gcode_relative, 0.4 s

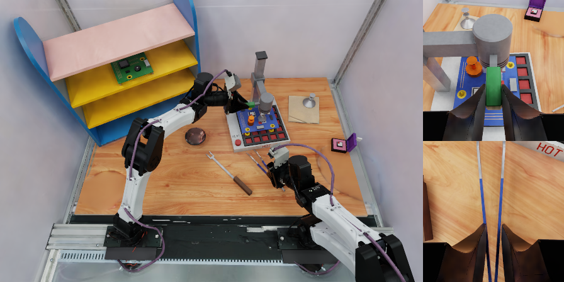R 229 -194 59, 68 45 -57, 55 -84 0, 19. L 460 -102 193, 17 -97 -16, -99 -17 -2, 18. Camera -180 -12 966, 52 4 -85, 2 -100 -4

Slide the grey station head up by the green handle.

T1 G91 G1 X0.0 Y0.0 Z0.0 A0.0 B0.0 C0.0 S16.4
T2 G91 G1 X-5.3 Y3.7 Z52.5 A0.4 B0.6 C0.4 S0.0
